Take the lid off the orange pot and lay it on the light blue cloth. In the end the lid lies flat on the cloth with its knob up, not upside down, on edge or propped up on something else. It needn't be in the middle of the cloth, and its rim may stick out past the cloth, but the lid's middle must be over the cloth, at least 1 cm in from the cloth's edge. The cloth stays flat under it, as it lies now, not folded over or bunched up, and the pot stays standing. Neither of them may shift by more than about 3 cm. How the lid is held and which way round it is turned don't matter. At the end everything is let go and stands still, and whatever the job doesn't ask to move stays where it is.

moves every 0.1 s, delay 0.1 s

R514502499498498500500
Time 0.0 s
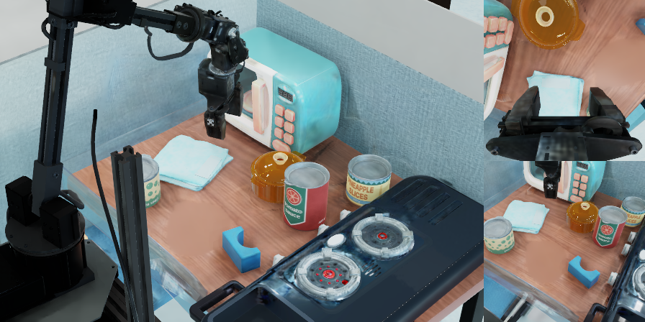C538 R499698530501600506461506408056

R528506497496496501500
R541508497496496501500
R551511491495498501500
R544510491
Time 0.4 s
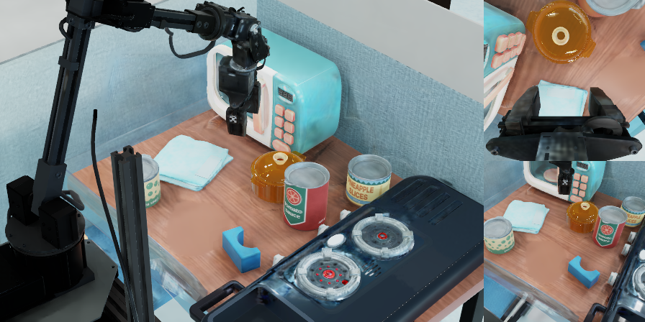C538 R509698531500600503468503405056

R533509492
R518506495
R508504496
R503502496
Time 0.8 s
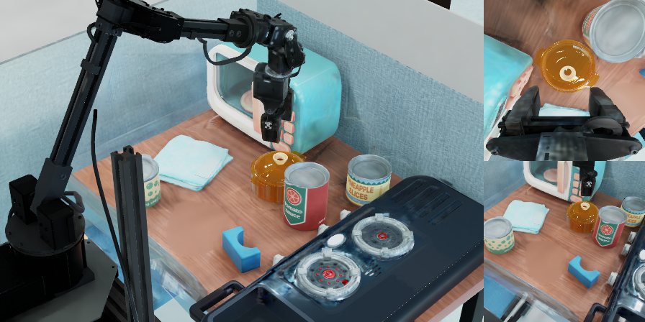C538 R519700530500600501468501405056

R503501497
R503502497
R504502496
R503502497
R502501498
hold
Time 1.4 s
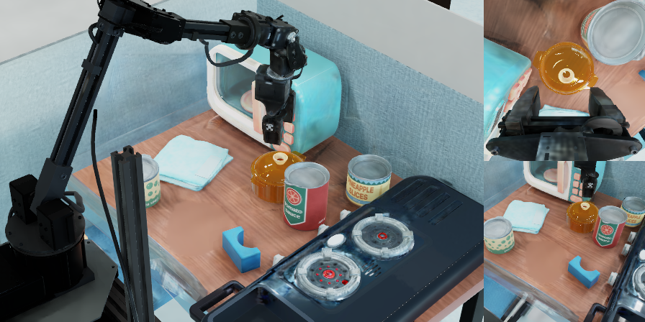C538 R520701529500600501467501405056

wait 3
R500511499
R500521498
R499529497
R498532497
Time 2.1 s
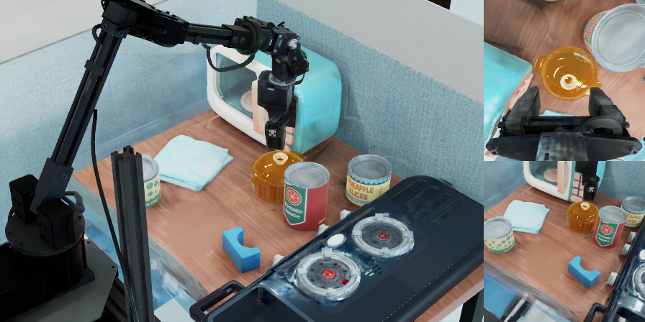C538 R521706529501600502468502405056

R498525497500500501494
R498517498500500501494
R498510500500500500486
R498508500500501500489
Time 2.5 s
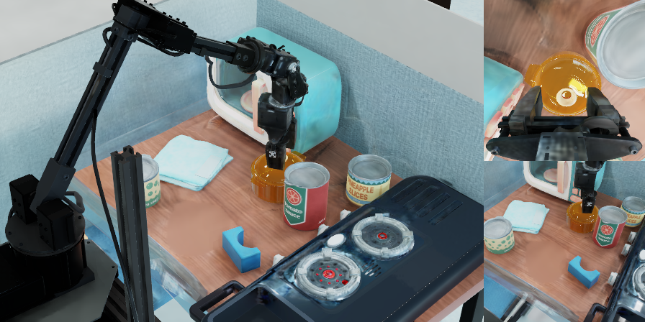C538 R521713529501600501468502405049

R498504500500501501460
R498502500500500501460
R498502500500501501473
R498502500500501500478
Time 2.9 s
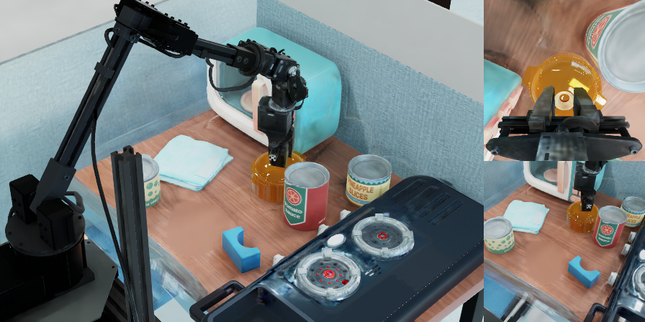C538 R521714529501600501468502405023

R498502500500501500478
R499501500500500501478
R497494500
R495488501
R494476502
R493466504
R490469508
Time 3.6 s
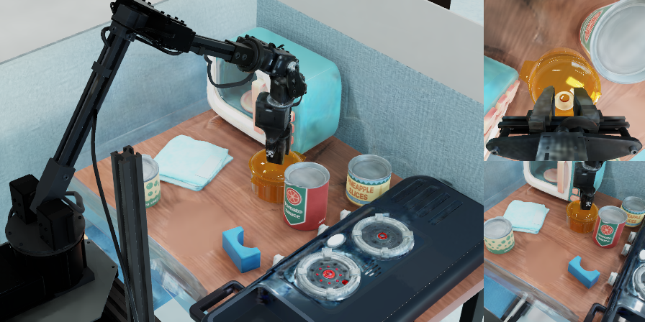C538 R519710528499600500468499405023

R485479509
R487489508
R492495505
R497497502
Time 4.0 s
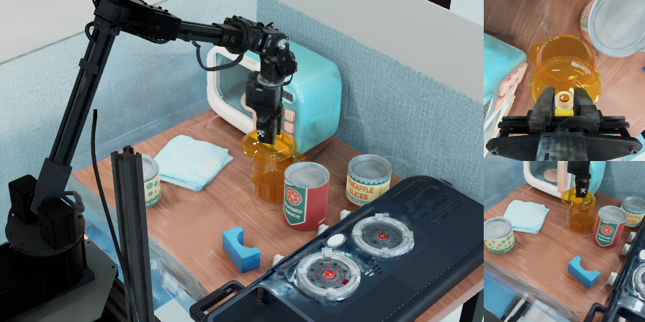C538 R516704530500600501468501405023

R498496502
R498497502
R498497502
R499498501
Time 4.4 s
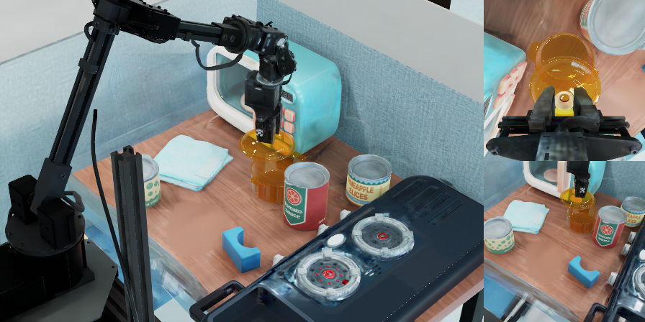C538 R516703530500600501468501405023

hold
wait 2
R486500507
R471500512
R454501520
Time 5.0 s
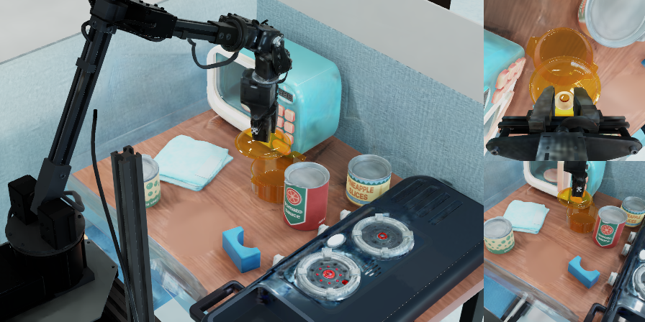C538 R510703531498600500466499406023

R446501525
R446513525501497499490
R449526523501497499490
R466537514
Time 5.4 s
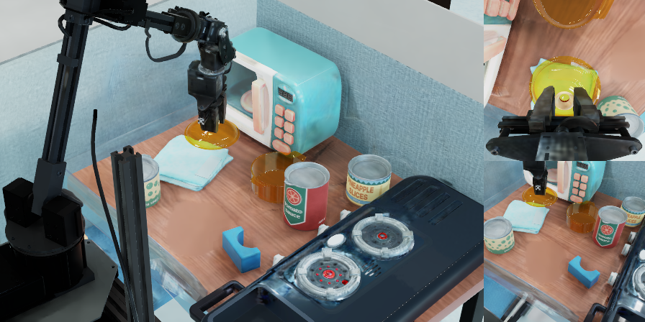C538 R489707541500600502466502406023

R482542507
R494536500
R499525498
R501514498
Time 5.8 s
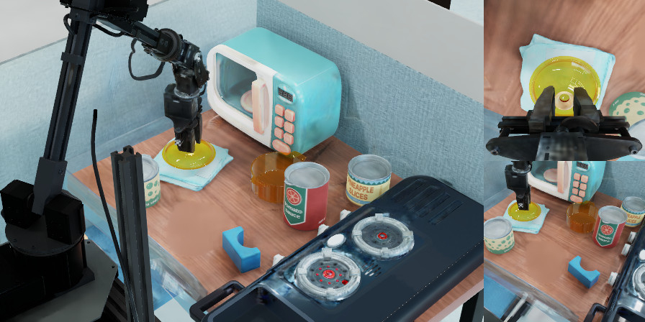C538 R484719543500600501469501405023

R501510499
R501507499
R501505499
R501503499
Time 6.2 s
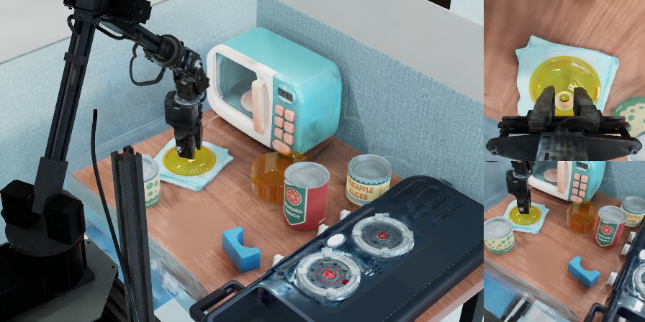C538 R484721543500600501469501405023

R501502500
R501502500
R501503499
R501502500
R501502499
R501501499
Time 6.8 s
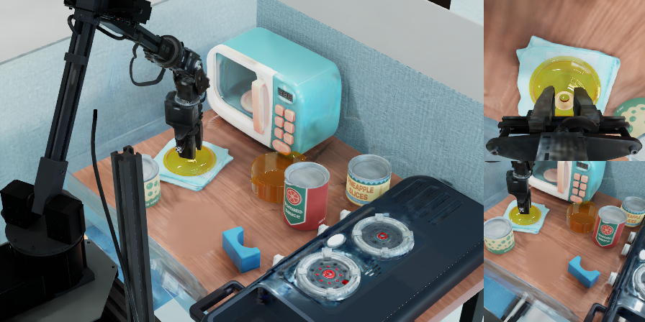C538 R485722544500600502469502405023

hold
R500501500500500500514
R500501499500500500510
R500501500500500500508
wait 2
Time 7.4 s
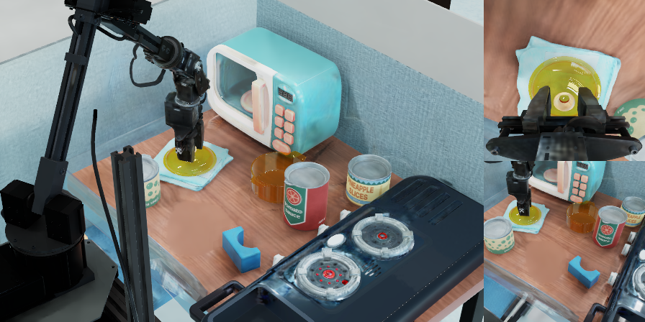C538 R485722543500600502469502405032

hold
R500491500500500500524
R500482499500500500524
R500468500500500500513
R501457502
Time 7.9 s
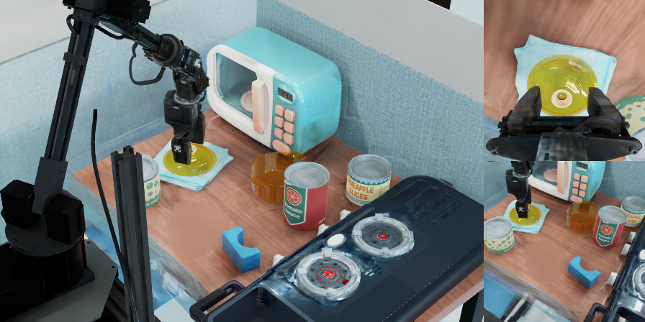C538 R484719543499600500469500405054

R501462503
R502470502
R502482502
R502491502
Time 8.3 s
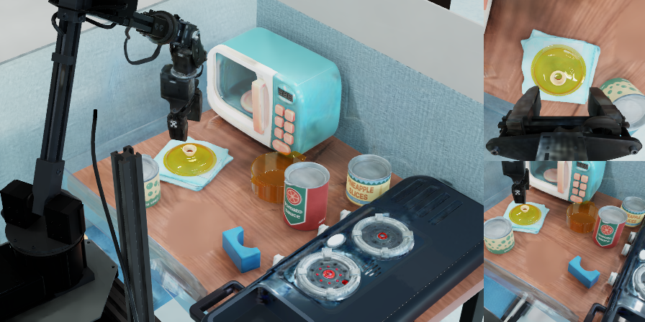C538 R483708542499600499469499405055

R502495502
R502495502
R501495502
R501496501
R502497501
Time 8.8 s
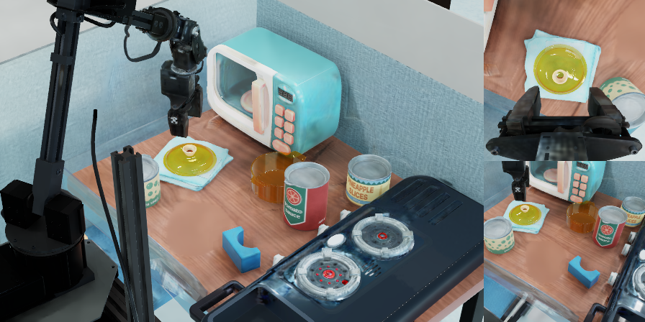C538 R483707542499600500469500405055

R501498501
hold
hold
hold
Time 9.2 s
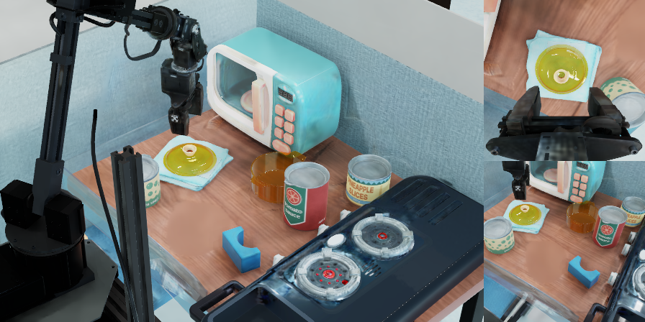C538 R484706543499600500469500405055

hold
hold
hold
hold
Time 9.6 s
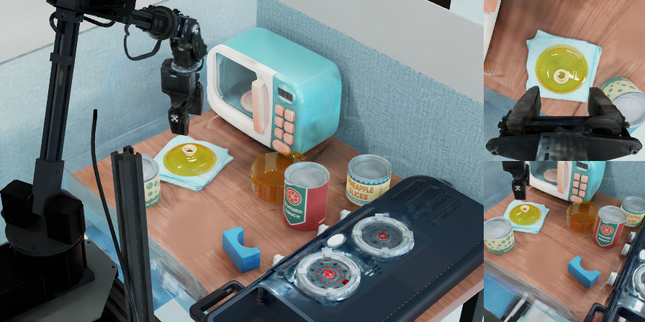C538 R484706543499600500469500405055

hold
hold
hold
hold
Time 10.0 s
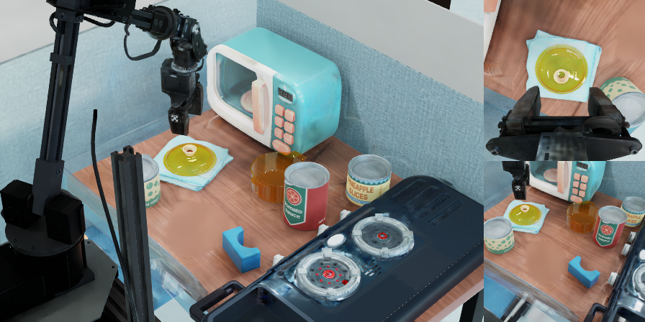C538 R484706543499600500469500405055

hold
hold
hold
hold
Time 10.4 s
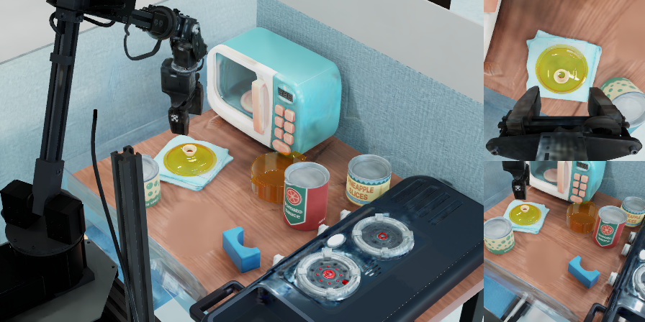C538 R484706543499600500469500405055

done
